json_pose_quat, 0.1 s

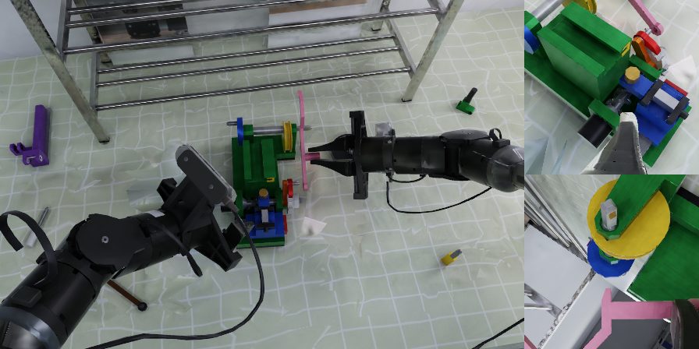R 425 -82 98, 34 84 -43, -82 4 -57, 13. L 318 70 161, 42 -61 -68, -83 -55 -2, 60. Camera 92 59 676, 47 -7 -88, -14 -99 0
{"right": {"position": [0.425, -0.082, 0.098], "rotation": [0.518, -0.680, 0.502, 0.133], "gripper": 0.013}, "left": {"position": [0.318, 0.070, 0.161], "rotation": [0.182, 0.805, -0.436, 0.358], "gripper": 0.060}}

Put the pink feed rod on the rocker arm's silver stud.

{"right": {"position": [0.429, -0.079, 0.105], "rotation": [0.527, -0.673, 0.502, 0.135], "gripper": 0.000}, "left": {"gripper": 0.059}}
